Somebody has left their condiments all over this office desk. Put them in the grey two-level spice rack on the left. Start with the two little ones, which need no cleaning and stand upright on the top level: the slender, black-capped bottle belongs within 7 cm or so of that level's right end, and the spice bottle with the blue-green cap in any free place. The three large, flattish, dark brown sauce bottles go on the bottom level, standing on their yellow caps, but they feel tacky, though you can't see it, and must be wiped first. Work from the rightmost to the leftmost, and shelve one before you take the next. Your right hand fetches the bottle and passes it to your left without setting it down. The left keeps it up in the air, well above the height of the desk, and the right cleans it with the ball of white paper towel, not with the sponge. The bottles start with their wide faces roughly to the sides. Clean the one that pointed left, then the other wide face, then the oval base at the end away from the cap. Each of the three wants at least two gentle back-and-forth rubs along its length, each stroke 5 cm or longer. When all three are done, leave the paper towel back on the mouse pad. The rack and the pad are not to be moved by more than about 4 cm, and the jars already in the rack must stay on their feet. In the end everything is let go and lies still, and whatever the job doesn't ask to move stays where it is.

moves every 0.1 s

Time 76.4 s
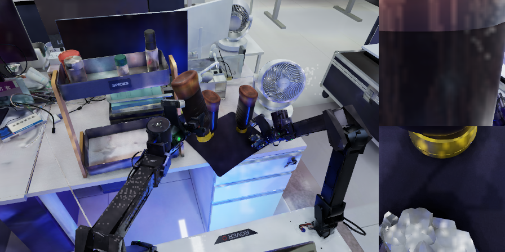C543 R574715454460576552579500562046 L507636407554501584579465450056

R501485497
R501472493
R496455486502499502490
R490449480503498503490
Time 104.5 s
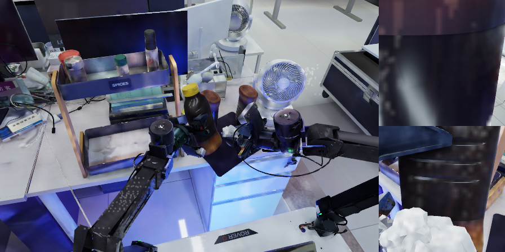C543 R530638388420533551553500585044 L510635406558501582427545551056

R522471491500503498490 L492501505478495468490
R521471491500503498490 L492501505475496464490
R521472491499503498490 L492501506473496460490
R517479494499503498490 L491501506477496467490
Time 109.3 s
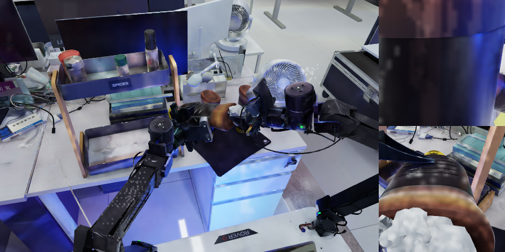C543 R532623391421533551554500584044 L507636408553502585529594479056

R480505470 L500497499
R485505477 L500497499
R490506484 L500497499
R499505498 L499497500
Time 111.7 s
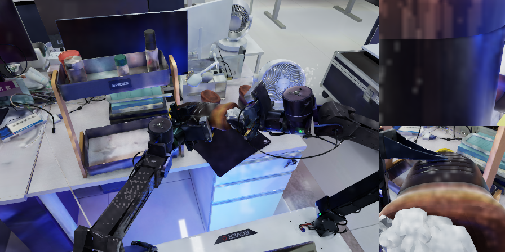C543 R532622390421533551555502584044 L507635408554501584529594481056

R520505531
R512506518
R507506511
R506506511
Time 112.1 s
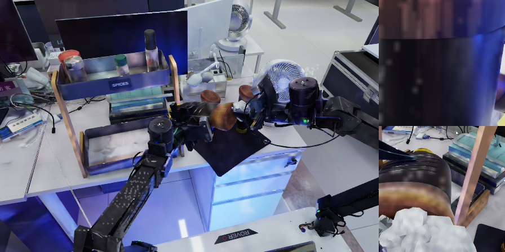C543 R536623397420533550554502584044 L507635408554501584529594481056

R502505504
R495505494
R492505489
R492505488
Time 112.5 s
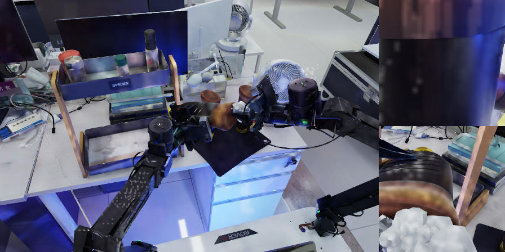C543 R535623396421534551554500584044 L507635408554501584529594481056

R493504490
R494504492
R494504494
R495504494
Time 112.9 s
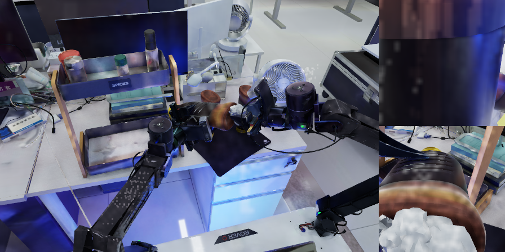C543 R533623393421534551555500584044 L507635408554501584529594481056

R495504493
R495504493
R496504496
R498504498
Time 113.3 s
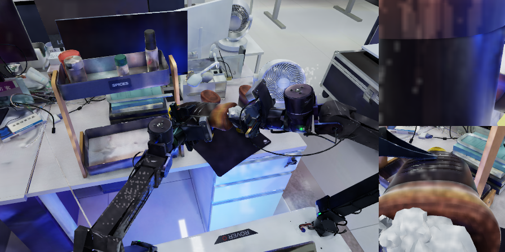C543 R532623391421534551555500584044 L507635408554501584529594481056

R499504498
R499504498
R500500500500500500490
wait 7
R511496493
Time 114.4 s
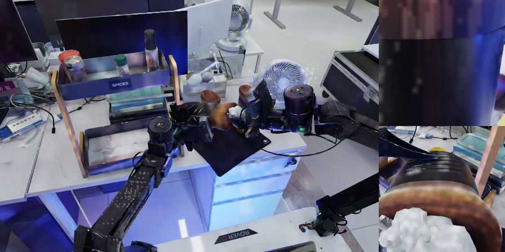C543 R532623390421534551555500584044 L507635407554501584529594481056

R523492486
R530504496499502498490 L491503500500497497490
R531517511498505497490 L479505503499491494490
R525525514497505496490 L476507503498490493490
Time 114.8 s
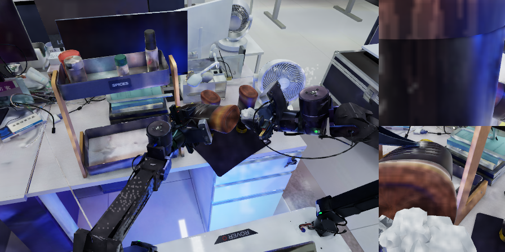C543 R542625391423535553557501582044 L507636406556498583532593480056

R518527515497503496490 L474508502498490491490
R515527519498502497490 L471510501498490490490
R513528521498503497490 L469510500497489488490
R508517513 L477506501498491491490
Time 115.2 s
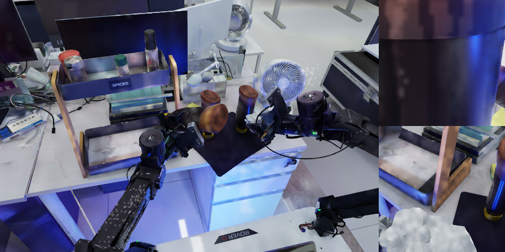C543 R548636398428541555561502579044 L499639405548494587544588482056

R508516513499501499490 L476506501498491491490
R510521518499502499490 L472509500498491490490
R512527521499503498490 L468512500497490488490
R508517513 L476509501497491491490
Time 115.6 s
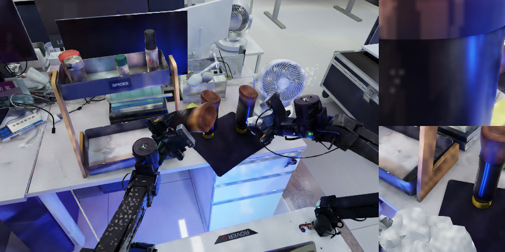C543 R552645405431545557564502577044 L491642404541491591555582484056

R508515513500501499490 L477507500498491491490
R510520518499502498490 L473509499498491489490
R513528522498503497490 L468512499497490487490
R508519514 L474509501497491491490
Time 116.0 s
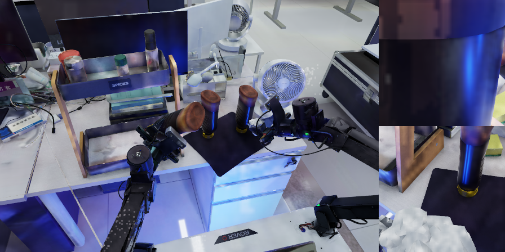C543 R556654412434548558567503574044 L484644403533488594565574486056

R507517513499501498490 L476508500498491491490
R509520517499502498490 L473510499498491489490
R512528521498503497490 L469512498497490488490
R508518514 L474510500497490491490
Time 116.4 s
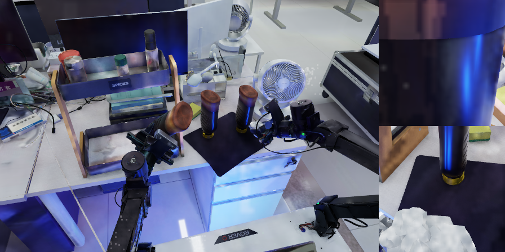C543 R560663419438552559570503571044 L477647401525487596574566490056

R507517514500501499490 L476509499498491491490
R509521518500502498490 L473510498498491489490
R512528522498503497490 L467513498497489487490
R508518514 L474510499498491490490
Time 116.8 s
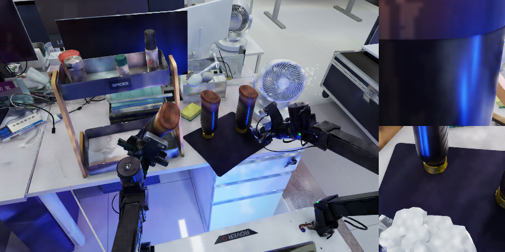C543 R564672426441555560573503569044 L469650400517486598582557494056

R507517514500501499490 L475510498498491491490
R509521518499501498490 L473510497498491490490
R512527522498503497490 L468513497497489488490
R507517514 L474511498497491490490
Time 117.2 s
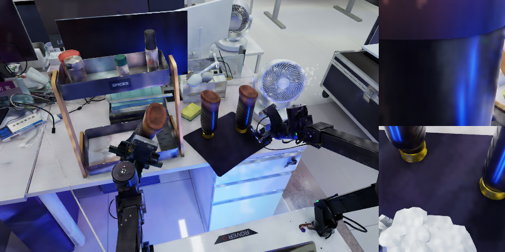C543 R567680433445558560575502566044 L462653399508486599588547499056

R507517514500501498490 L475511498498491490490
R509521518499502498490 L472512497498491489490
R513528521498503497490 L468514497497489488490
R508518514 L474512498497490491490
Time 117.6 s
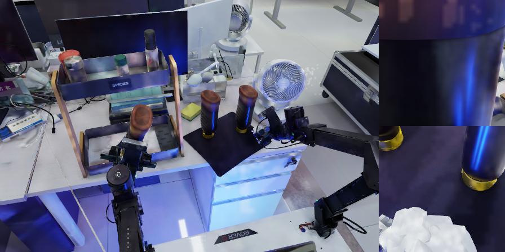C543 R571689439449561561577502563044 L454656398500487599593536505056

R507517514500501498490 L475511497498491491490
R509521518499502498490 L472513496498491489490
R512527522498503497490 L466515495497489487490
R507515515 L475512497497491491490
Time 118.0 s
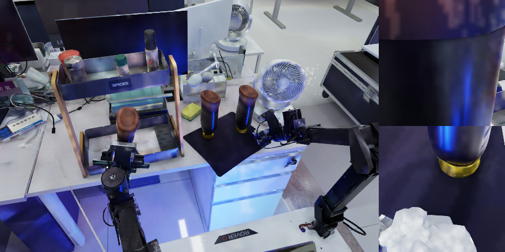C543 R575699446453564560580501561044 L447659397491490599596524511056

R504514515501501499490 L472513496497490489490
R504520518500501499490 L464517495496488485490
R503517514 L467515495497489488490
R499512510 L466514501497489489490
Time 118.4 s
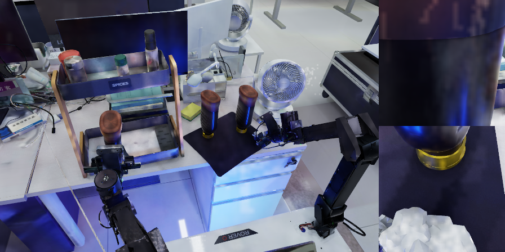C543 R577706451455566560581501559044 L438663396481495598598511519056

R495512510 L463513506498490489490
R495515508 L461511507498490489490
R495512507 L463506513500491494490
R495510507 L466504521501494498490
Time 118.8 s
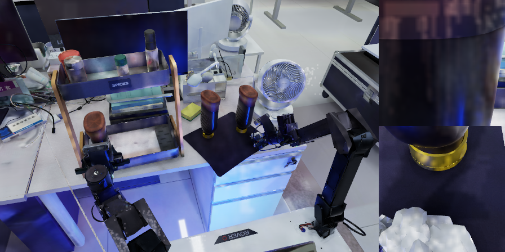C543 R575712454454565560580501560044 L426668401475500597597500525056

R495511507 L467505525501495499490
R497506505 L477502514501496500490
R499501502 L479504515500496501490
R500498501 L476507522500496501490
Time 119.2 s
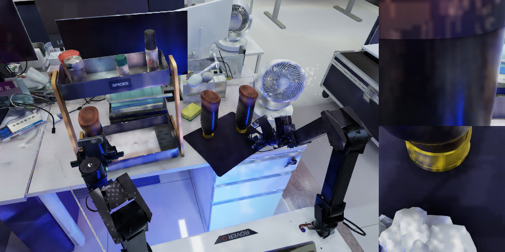C543 R574715455454565560580501560044 L420670410475500597597499525056

L472511527499495501490
L477519525499495501490
L481523523499495501490
L485520518499495501490
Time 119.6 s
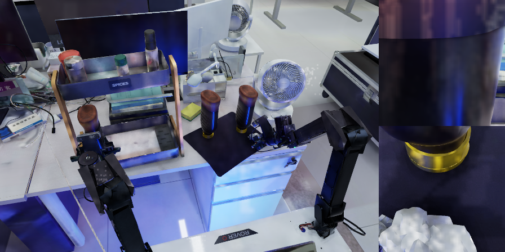C543 R574715455454565561580500560044 L414678420476502597597498524056

L487520512499495501490
L487519507499495502490
L489513502499495502490
L490513499499495502490
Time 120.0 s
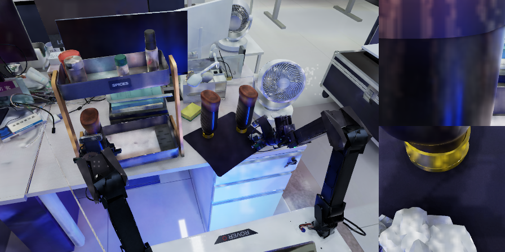C543 R574715455454565561580500560044 L413685424475504597597498525056

L491512499499495502490
L491515499498495501490
L491512498498495501490
L490508497499495502490
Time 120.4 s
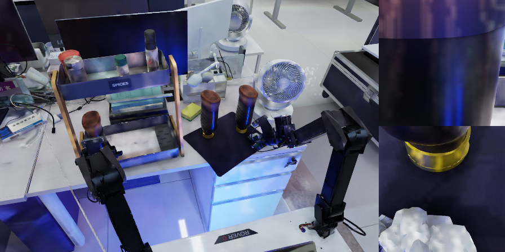C543 R574715455454565561580500560044 L413689425475505597597498525056

L490507497499495502490
L491510497498495501490
L491512496498495501490
L491515496497495500490
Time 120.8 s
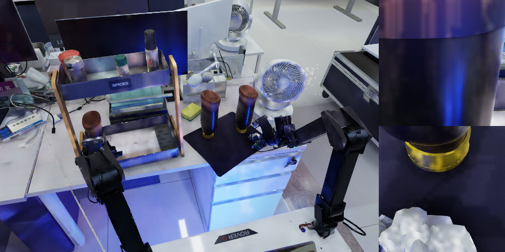C543 R574715455454565561580500560044 L413690425475502597597499525056

L491516496496495499490
L492516496495495499490
L492516495495495498490
L492516495495495498490
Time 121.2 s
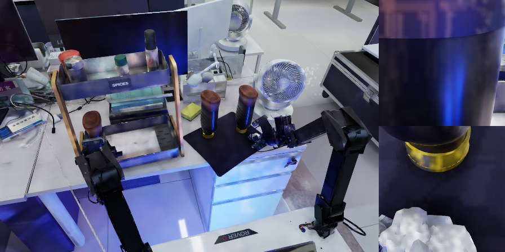C543 R574715455454565561580500560044 L413690426475501597597500525056

L492516494494495498490
L492516494494495498490
L492516494494495498490
L492516494494495498490
L492516494494495498490
L492516494494495498490
L492516495494495498490
L493515495494495497490
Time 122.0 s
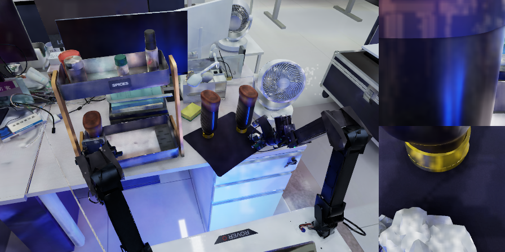C543 R574715455454565561580500560044 L413690426475501597597501525056

L494515495495496497490
L494515496495497497490
L495514496495497498490
L495514496495497498490
L495515496495497498490
L495515496495497497490
L495514496495497497490
L495515496495497497490
L495515496495497497490
L495514496495497498490
L495515496495497497490
L495515496495497497490
L495515495495497497490
L495514496495497497490
R500500500500501499540 L495515496495497497533
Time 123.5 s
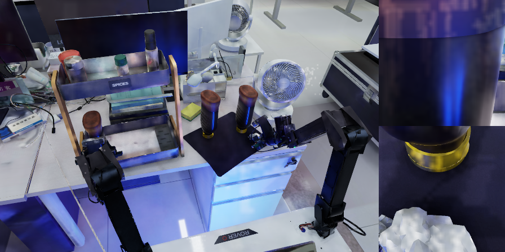C543 R574715455455565561580500560047 L412690426474501597597501526058

R500500500500501499540 L495515495495497497533
R500500500500500500538 L495515496495497497527
R500500500500500500518 L498515497495498497508
R500500501500500500505 L498515497495498497500
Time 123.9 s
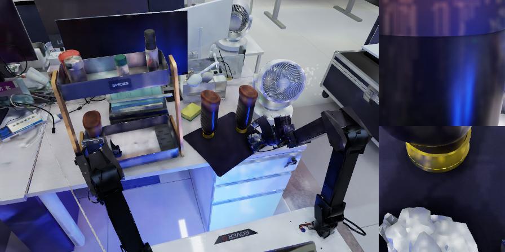C543 R574715455455565561580500559087 L412690426473501596596501527087

L497515496495498497500
L497515496495498497500
L497515496495498497500
L497515496495498497500
L497515496495498497500
R507491491 L501507484495498498500
R514482481 L505497473496499498500
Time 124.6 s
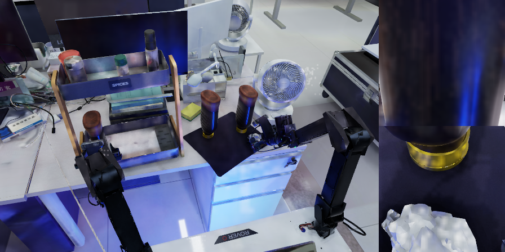C543 R575712453455565561581500559087 L412691421471505596596500529087

R515474478502501501500 L509485469
R512473478503501502500 L513484469
R510473479503501502500 L514486469
R506483486 L510493480
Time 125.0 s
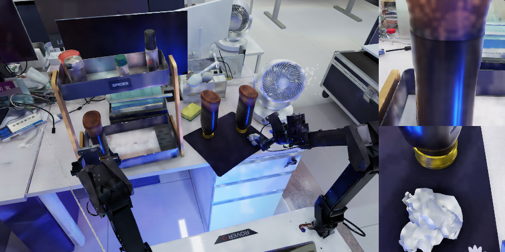C543 R580701447456561566582498557087 L415684409470504595595500530087

R498480494506503504500 L519487480498506498500
R492473498512507507500 L530479472497510496500
R488461504518509510500 L542472480498516494500
R489459507519511510500 L548478491497520491500
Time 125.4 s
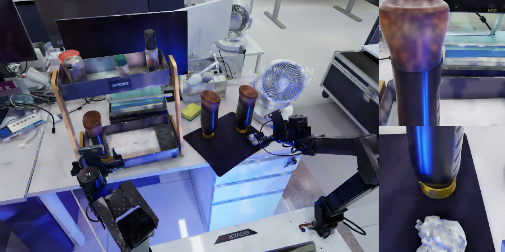C543 R577691446456546577586497551087 L425673401482504598598498518087

R490459507519511510500 L552481496496523489500
R491459507519511510500 L552477497496523490500
R492461506518511510500 L551475497496523490500
R492462505517511510500 L551476497496523490500
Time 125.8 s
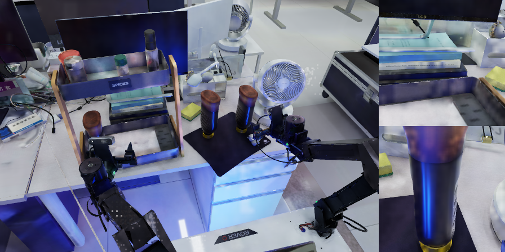C543 R572677448463523590592497539087 L443662400510507599599489491087

R495471504513508507500 L546479496497520490500
R498480503509506505500 L540482496497518491500
R499488502506505503500 L534483497497516493500
R500492502504503502500 L535482497497516493500
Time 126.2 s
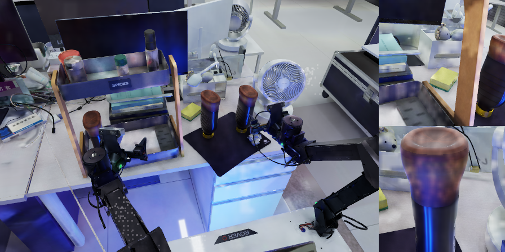C543 R571670448468511594594498533087 L457653399531506595594480471087

R501496501 L536481496498516493500
R501498501 L534482496498515493500
L534481496498515494500
L535480496498516494500
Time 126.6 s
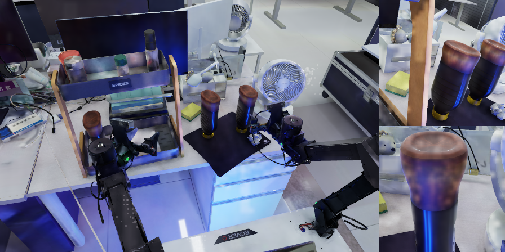C543 R571669449468510594595499532087 L470645398548504588585475454087

L534481495498515494500
L530484496497514494500
L525486497497512494500
L521489497497510495500
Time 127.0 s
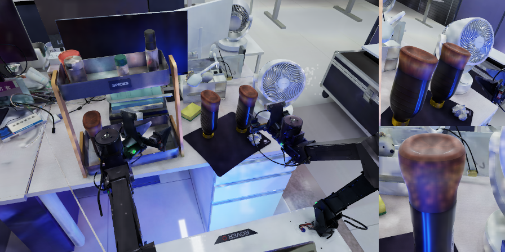C543 R571669449469509594595499532087 L480639397561502579576470442087

L517491497498508496500
L514493498498507497500
L512494498498506498500
L510495498499505498500
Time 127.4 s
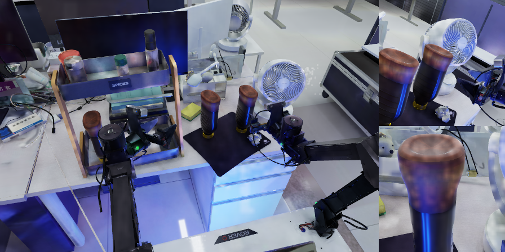C543 R571669449469509595595499532087 L484636397566500575571467437087

L509496498498505498500
L509496499499505498500
L510495498499505498500
L509496498499504498500
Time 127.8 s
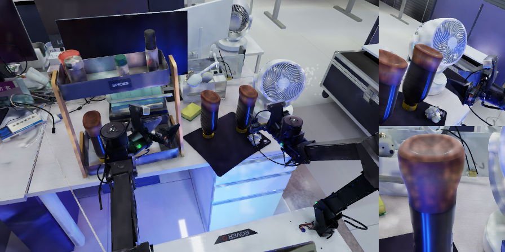C543 R571669449469509595595499532087 L487634397570500572567466435087

L506497499499503499500
L503498499
L503499499
L503500499
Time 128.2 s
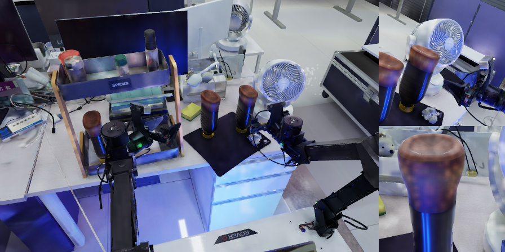C543 R571669449469509595595499532087 L488634396570499571567466434087

L502500499
L502500500
L502500500
hold
L502501499
L502501499
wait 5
